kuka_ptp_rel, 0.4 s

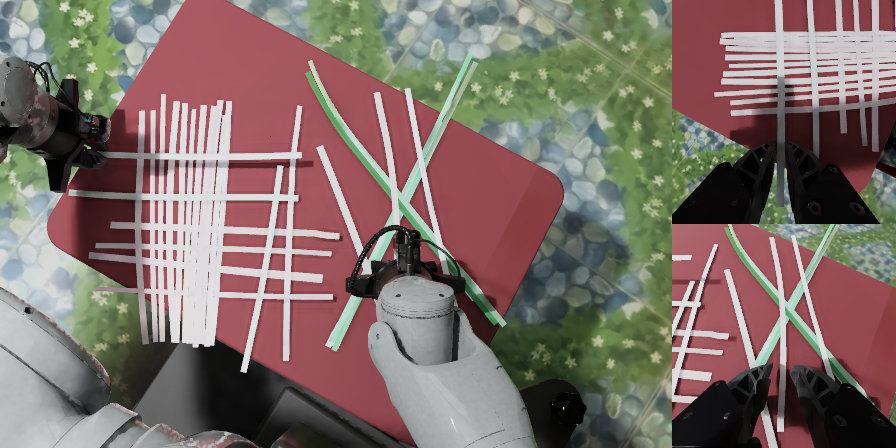R joints -75 -77 21 -74 51 35 -32, 306 53 43, 35 23 -91, 55 -83 0, 27. L joints 103 -41 -84 -56 13 -8 -51, 207 488 42, 14 -22 -96, -86 -51 -1, 7. Camera 127 36 1172, 16 11 -98, 56 -83 0

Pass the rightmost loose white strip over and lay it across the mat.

R: PTP_REL {A1 0.50, A2 -1.41, A3 -0.90, A4 4.63, A5 -1.09, A6 -2.61, A7 2.31}
R: GRIP(27.3)
L: PTP_REL {A1 -1.89, A2 -1.22, A3 1.28, A4 2.99, A5 1.10, A6 -1.45, A7 0.81}
L: GRIP(0.3)
